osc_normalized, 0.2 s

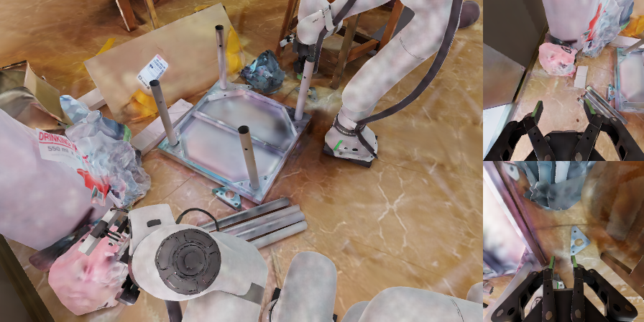R 263 -584 142, -9 7 -99, -32 -95 -4, 35. L 351 441 412, 50 0 -87, 0 -100 0, 85. Camera 100 490 1024, 22 -50 -84, -92 -40 0

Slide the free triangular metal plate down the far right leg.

[-0.082, -0.051, -0.142, 0.003, 0.054, -0.028, 0.19, 0.000, 0.000, 0.000, 0.000, 0.000, 0.000, -1.00]
